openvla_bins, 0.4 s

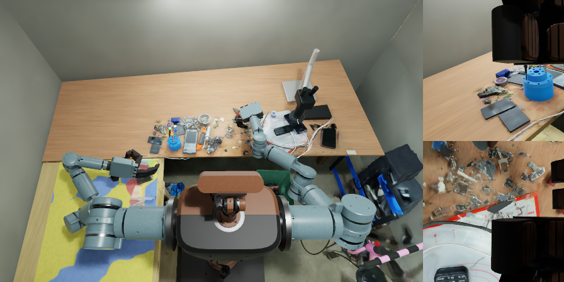R 199 -100 1415, 25 68 69, -31 73 -60, 61, tips -74 -68 112, -88 -140 119, -65 -153 116, -14 -82 62, 5 -92 53. L -370 87 1256, -3 -64 77, 100 -3 1, 147, tips -81 47 121, -118 210 87, -92 222 82, -12 82 61, 8 92 53. Camera 1255, -2 -50 -87

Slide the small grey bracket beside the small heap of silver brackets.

128 129 131 128 128 128 109 128 128 128 128 128 128 128 128 128 128 128 128 128 128 128 128 128 128 128 128 128 254 128 128 128 128 128 128 128 128 128 128 128 128 128 128 128
